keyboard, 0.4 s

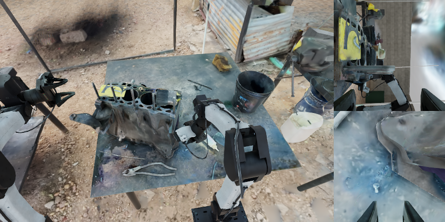R 93 713 412, -38 93 -4, -49 -17 85, 26. L -394 476 513, 92 0 40, 0 -100 1, 65. Camera 799, 0 77 64, 100 0 0

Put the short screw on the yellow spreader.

R> f16 s4 k1 l1
